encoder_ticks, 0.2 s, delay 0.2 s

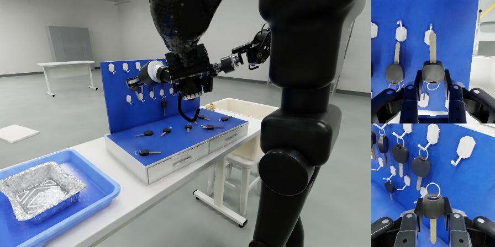R joints 76 -48 -34 100 -103 -33 -23, 449 -143 275, 81 46 -37, 54 -82 17, 29. L joints -26 29 -15 -82 119 34 37, 470 212 272, 93 -5 -38, 1 99 -10, 32. Camera -186 624 410, 64 -67 -36, -72 -69 0
2913,1505,1664,3181,877,1672,1784,29,1753,2382,1875,1119,3407,2432,2469,32

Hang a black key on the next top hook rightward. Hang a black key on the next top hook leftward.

2831,1525,1741,3207,835,1596,1642,15,1800,2321,1786,1182,3536,2439,2465,18
